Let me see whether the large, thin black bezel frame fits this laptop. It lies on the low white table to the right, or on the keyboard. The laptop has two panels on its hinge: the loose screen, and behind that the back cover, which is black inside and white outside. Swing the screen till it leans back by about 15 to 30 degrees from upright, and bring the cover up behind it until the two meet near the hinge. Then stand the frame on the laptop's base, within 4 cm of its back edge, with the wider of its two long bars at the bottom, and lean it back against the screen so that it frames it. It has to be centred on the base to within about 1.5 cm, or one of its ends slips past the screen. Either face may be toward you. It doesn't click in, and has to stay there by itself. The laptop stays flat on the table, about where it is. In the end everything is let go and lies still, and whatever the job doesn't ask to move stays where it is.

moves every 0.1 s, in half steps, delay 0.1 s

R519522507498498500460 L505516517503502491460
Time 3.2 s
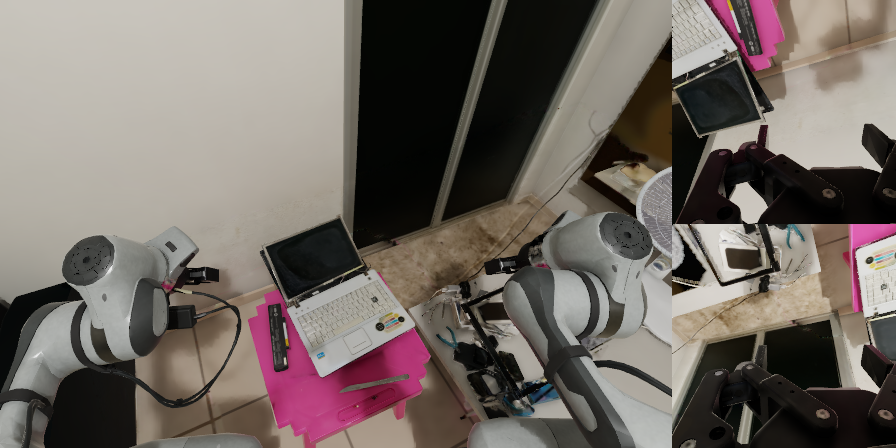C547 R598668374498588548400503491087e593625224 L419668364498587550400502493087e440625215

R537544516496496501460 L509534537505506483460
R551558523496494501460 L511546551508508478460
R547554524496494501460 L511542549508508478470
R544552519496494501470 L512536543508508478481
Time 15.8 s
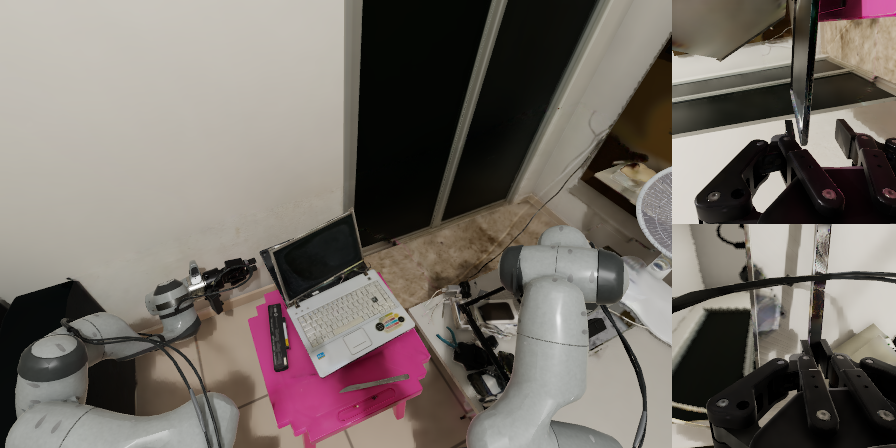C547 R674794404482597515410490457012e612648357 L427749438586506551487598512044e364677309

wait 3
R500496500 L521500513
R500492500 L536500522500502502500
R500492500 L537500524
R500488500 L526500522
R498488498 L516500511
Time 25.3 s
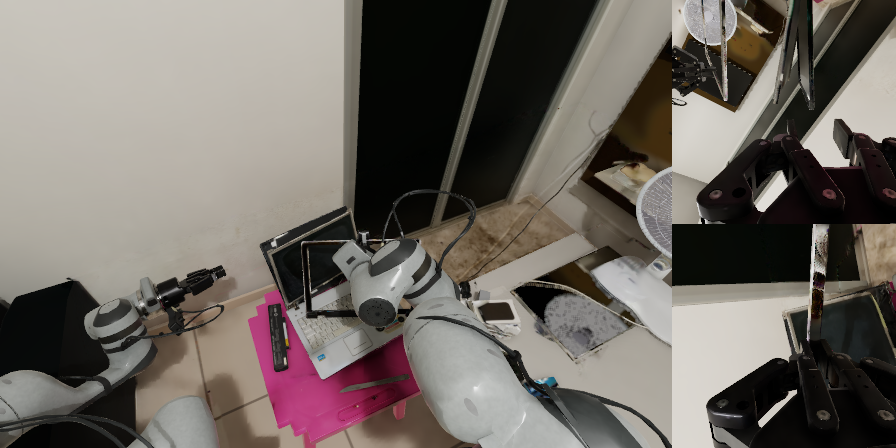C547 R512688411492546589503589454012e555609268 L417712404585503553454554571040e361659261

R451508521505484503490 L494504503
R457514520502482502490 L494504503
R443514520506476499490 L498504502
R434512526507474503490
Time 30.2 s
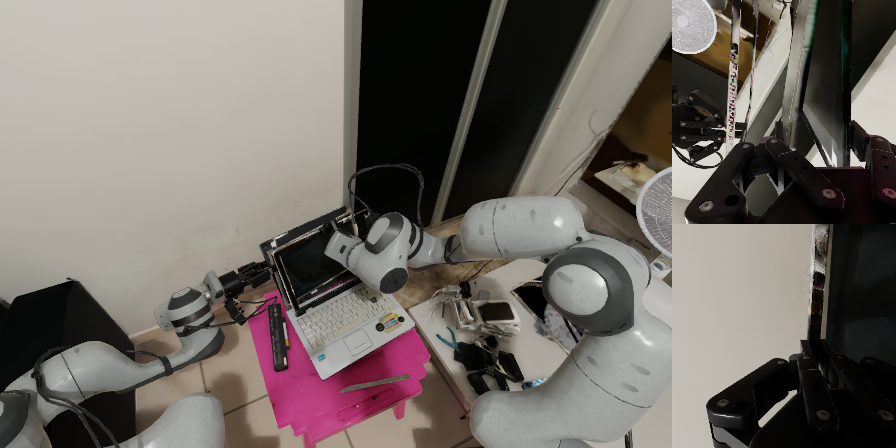C547 R488695429451539578521592467012e600612330 L452720417581506559447551568062e357676282

L504492497502502498491
L504492497502502498510
L504492497502502498510
L504492497502502498510
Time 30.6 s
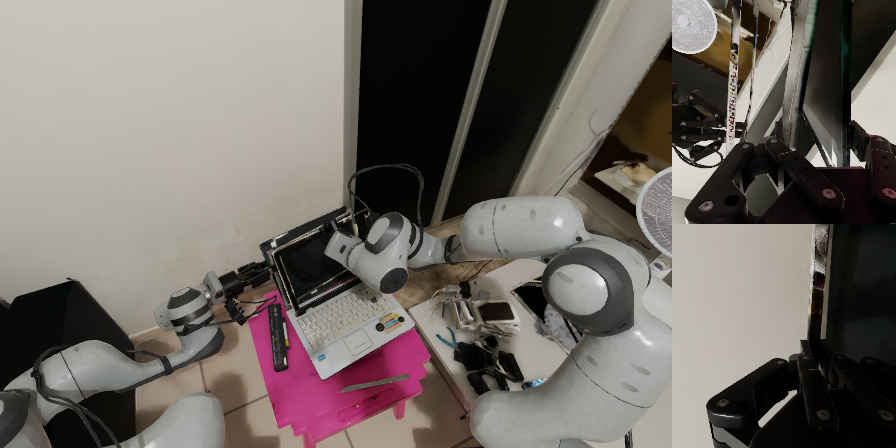C547 R488695429451539578521592467012e600612330 L452720416581505558448551569070e357676282

hold
hold
hold
hold
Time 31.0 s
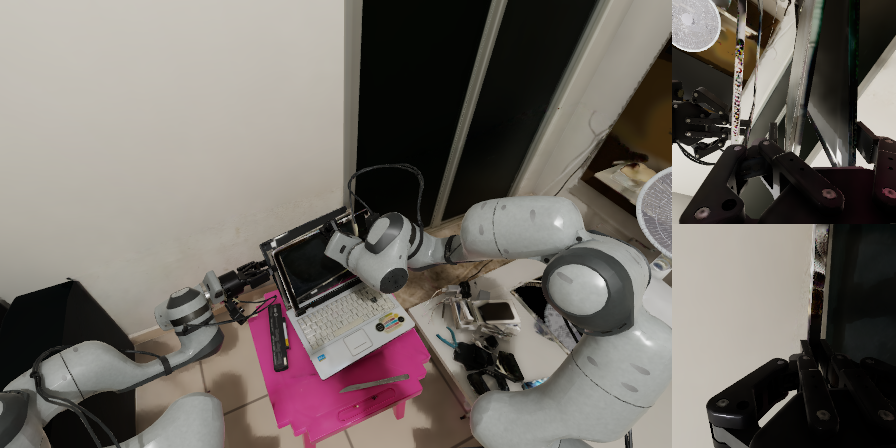C547 R488695429451539578521592467012e600612330 L452719416581505558448551569072e357676281

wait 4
L498502498
L495500497
L479500483
L465498472
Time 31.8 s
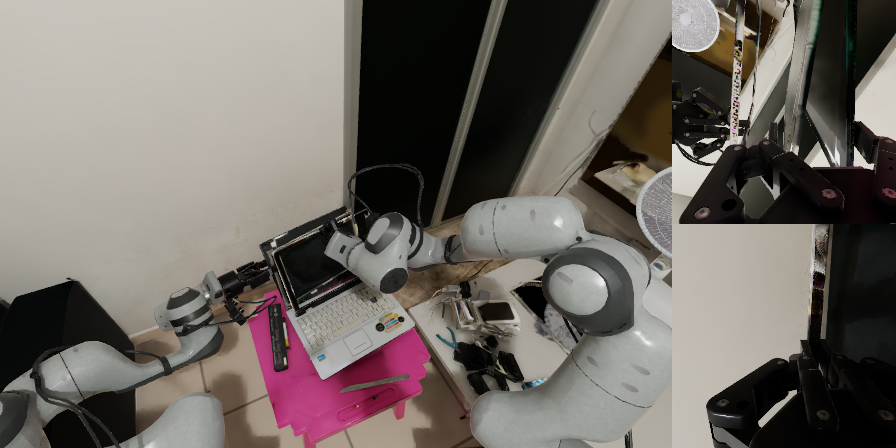C547 R488695429451539578521592467012e600612330 L451719416581505558448551568072e357675279

L446496457
L441494452e507448436
L452496460
L455496463
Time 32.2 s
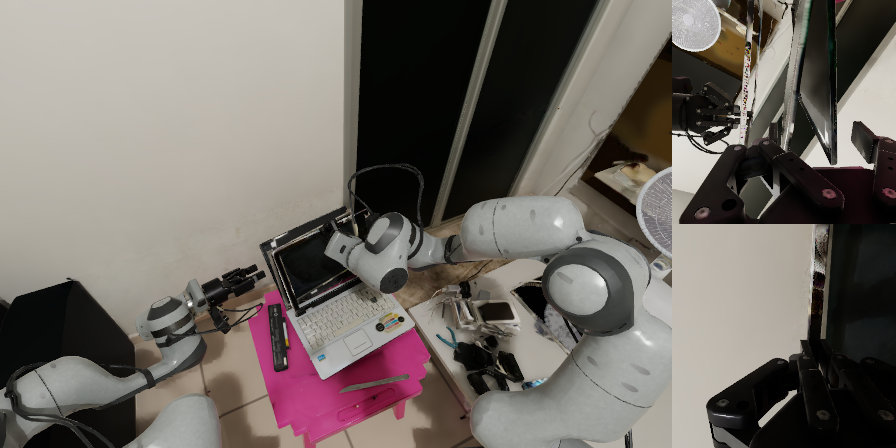C547 R488695429451539578521592467012e600612330 L439719407581505558448550569072e358668269

L455498465
L453498464
L471496475
L483498483
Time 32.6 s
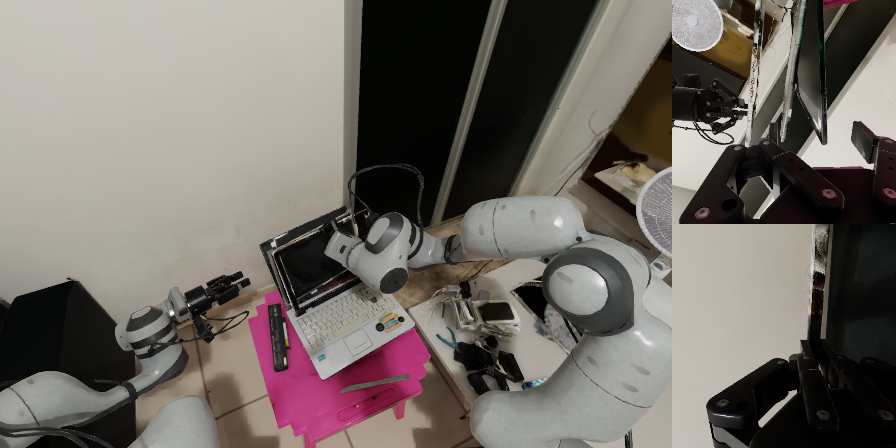C547 R488695429451539578521592467012e600612330 L431718401581504559448551569072e360663261

L483500487
L474500482
L476498482
L485500486
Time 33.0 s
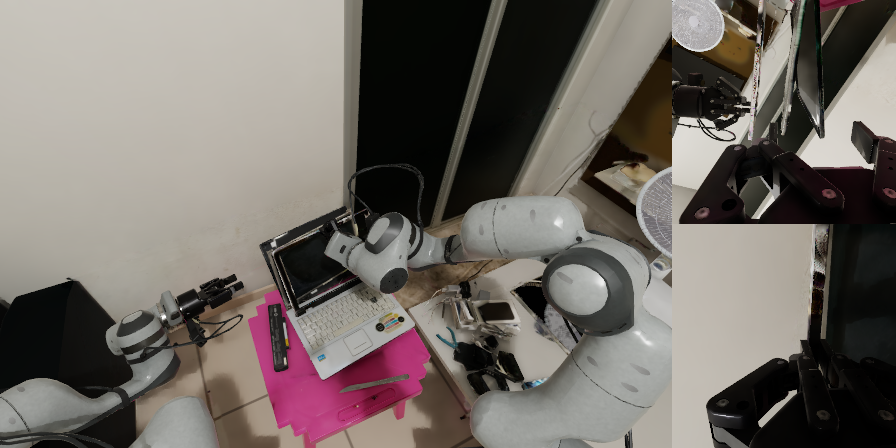C547 R488695429451539578521592467012e600612330 L427718399581505559448551569072e361661258

L490500490
L488498490
L486498488
L486498488
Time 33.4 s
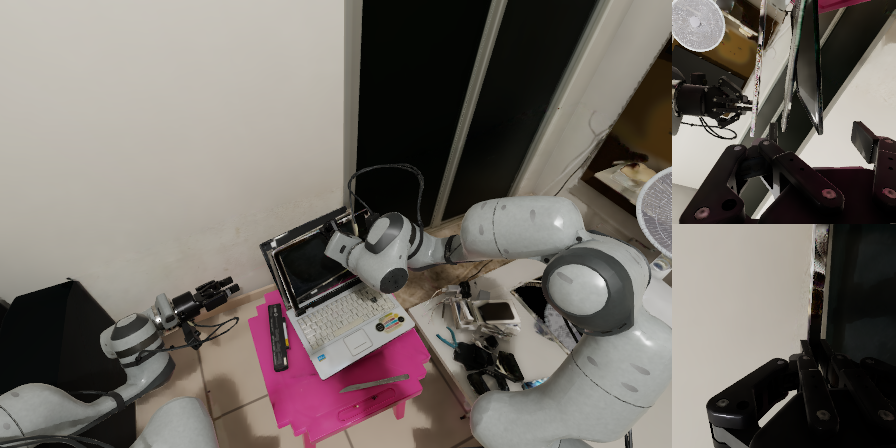C547 R488695429451539578521592467012e600612330 L425718397581505558448551569072e362659256

L490500492
L495500497
hold
Le499506496
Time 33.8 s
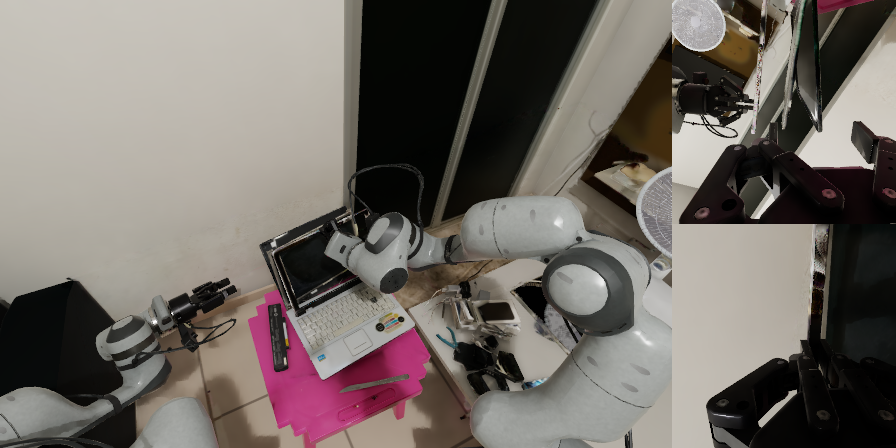C547 R488695429451539578521592467012e600612330 L424717396581505558448551569072e362659254

Le499506496
hold
hold
hold
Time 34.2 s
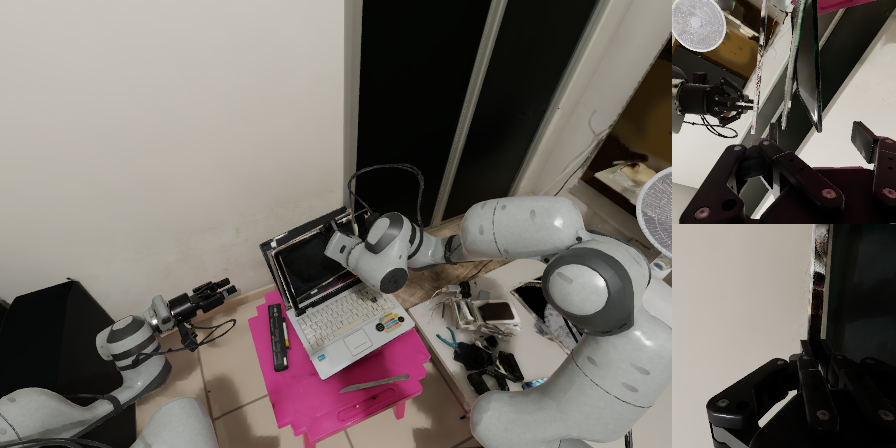C547 R488695429451539578521592467012e601613330 L424718396581505558448551569072e362660254

hold
R497502505
R493506507498498500490
R491508508
R491510508
R489508508500500498490e505516519
R489508508e506516521
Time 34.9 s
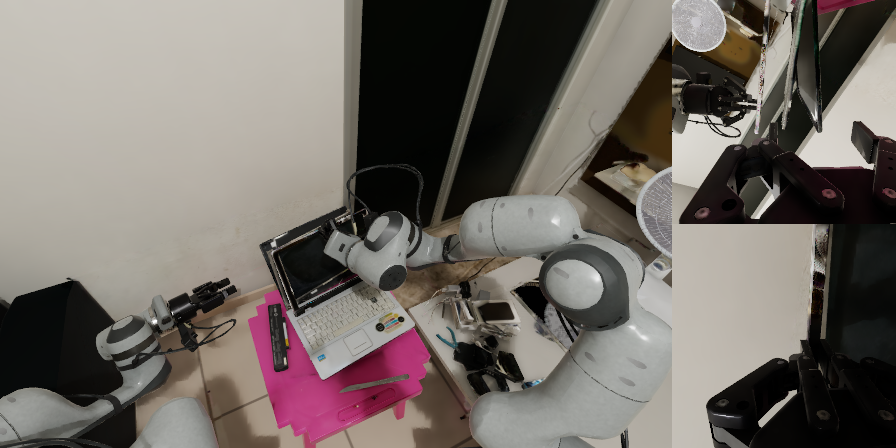C547 R486697430450540577522592466012e601615333 L424718396581505558448551569072e362660254

R492510510498498498490
R494508509
R491506508
R489508508498500500490
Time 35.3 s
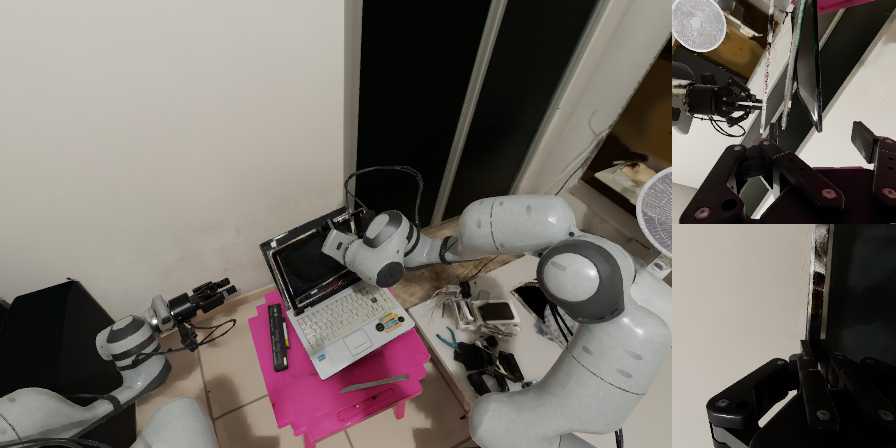C547 R485698432449541576523591465012e602618336 L424718396581505558448551569072e362660254

R492510510
R492508510
R491510506498498498490
R491508508
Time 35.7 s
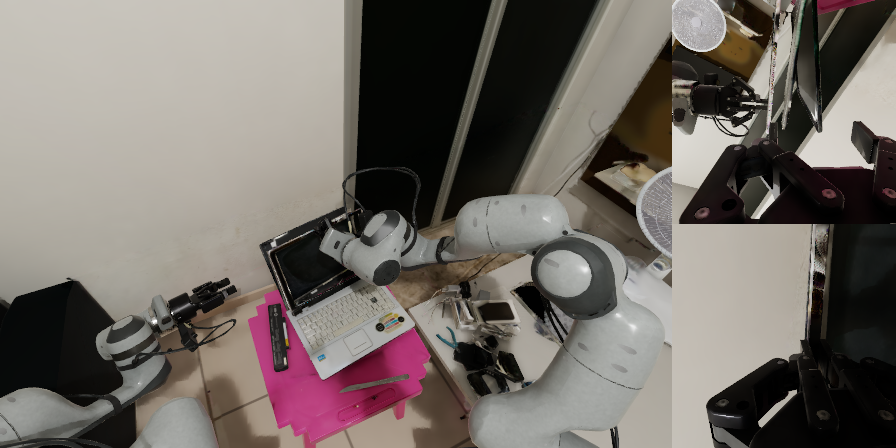C547 R483700433449543575523590464012e601620339 L424718396581505558448551569072e362660254

R492506510
R491508508498500498490
R491512506e503516516
R493508505e505514515
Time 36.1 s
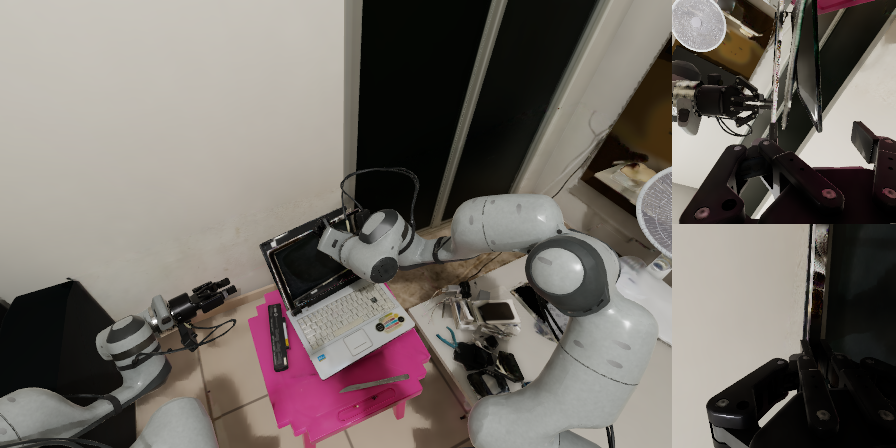C547 R482701435449544574524590463012e600621341 L424718396581505558448551569072e362660254

R499510504
R502508502
R504508499
R504508499
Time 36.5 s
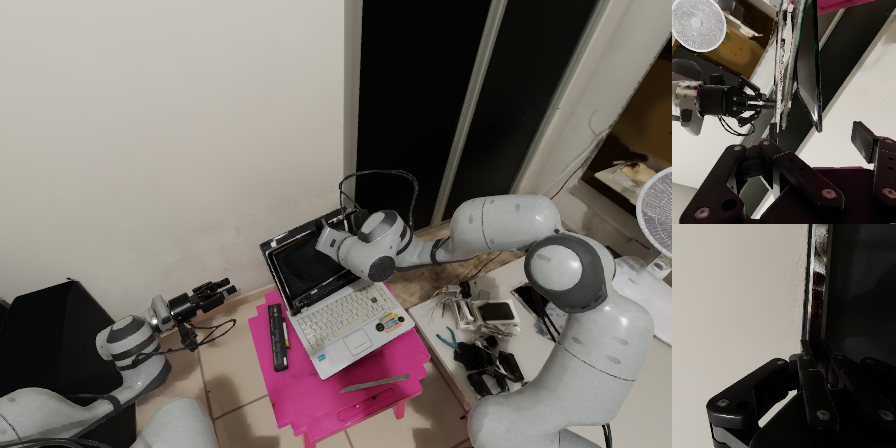C547 R481702435449544574524590463012e601623342 L424718396581505558448551569072e362660254

R504508499
R504508499
R504508499
R500500500
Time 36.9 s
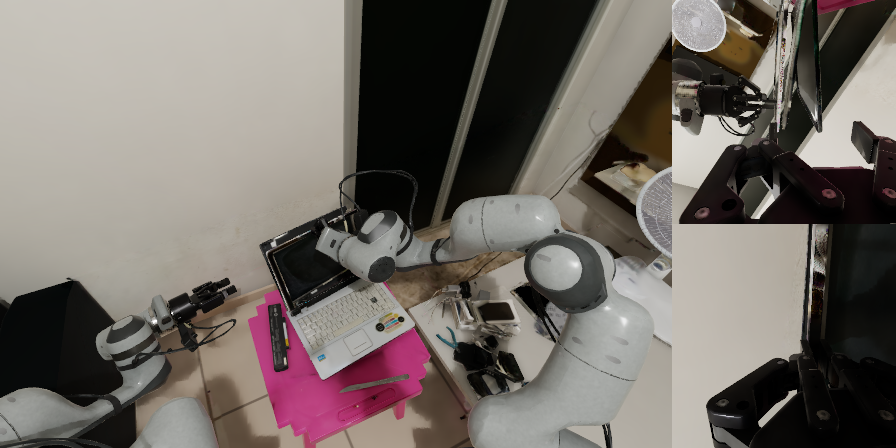C547 R481703435449544574524590463012e601623342 L424718396581505558448551569072e362660254

hold
hold
hold
R500500500500500500528
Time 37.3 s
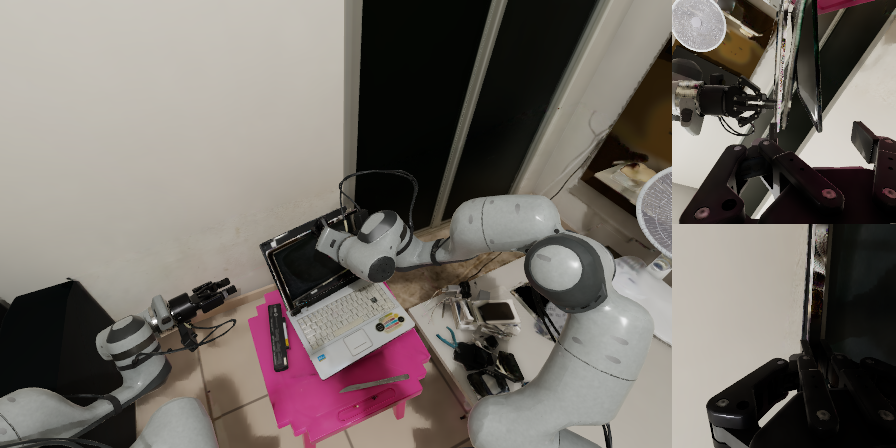C547 R481702435449544574524590463012e601623342 L424718396581505558448551569072e362660254

R500500500500500500528
R500500500500500500528
R500498498500500500518
R500498500500500500509
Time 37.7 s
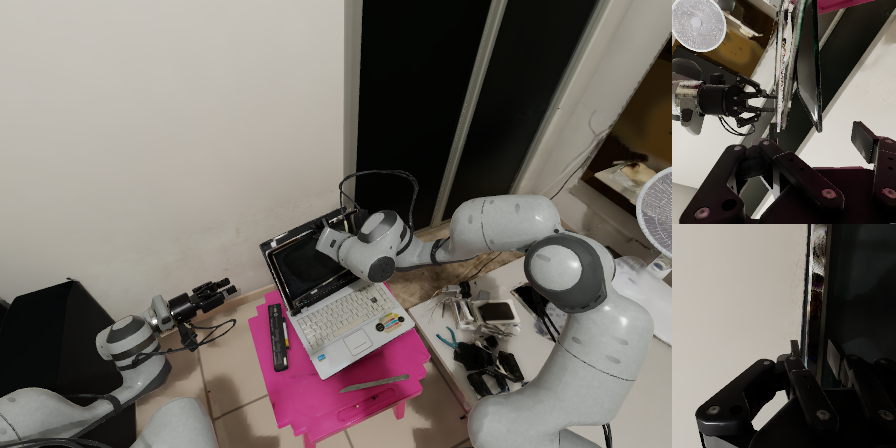C547 R481703435449544574524590463040e601623342 L424718396581505558448551569072e362660254

R500500500
hold
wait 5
R511488482
R524478463
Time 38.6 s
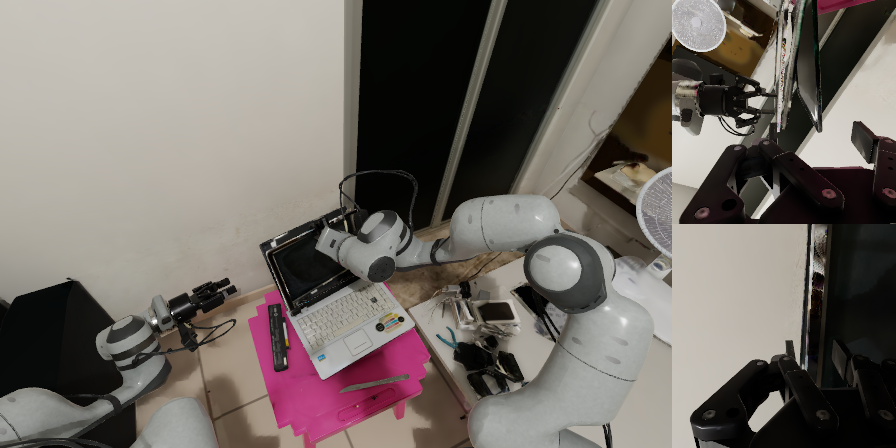C547 R481702434449544574524590463040e601620339 L424718396581505558448551569072e362660254

R546458439
R556446425
R561440418
R561442418
